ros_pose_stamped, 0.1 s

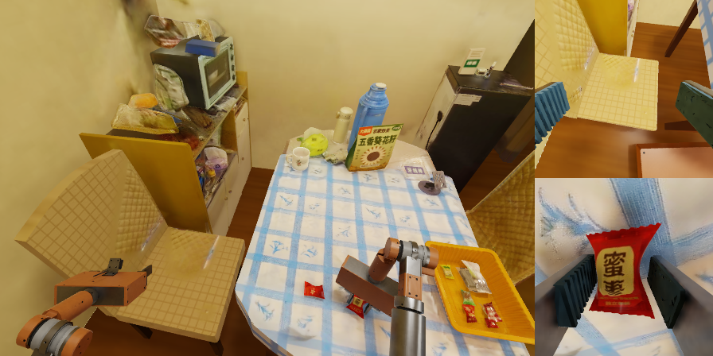R 364 -264 24, 0 0 -100, -59 -81 0, 42. L 409 380 127, 73 -1 -68, -1 -100 0, 88. Base. Camera 60 2 791, 74 0 -67, 0 -100 0
right_pose: {position: {x: 0.3637, y: -0.2636, z: 0.0238}, orientation: {x: -0.950, y: 0.311, z: 0.002, w: 0.002}}
right_gripper: {position: 0.0420}
left_pose: {position: {x: 0.4092, y: 0.3803, z: 0.1269}, orientation: {x: 0.918, y: -0.003, z: 0.397, w: 0.004}}
left_gripper: {position: 0.0880}
base: {forward: 0.0000, left: 0.0000, turn_left: 0.000}

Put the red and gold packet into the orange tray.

right_pose: {position: {x: 0.3610, y: -0.2661, z: 0.0630}, orientation: {x: -0.949, y: 0.314, z: 0.007, w: 0.001}}
right_gripper: {position: 0.0395}
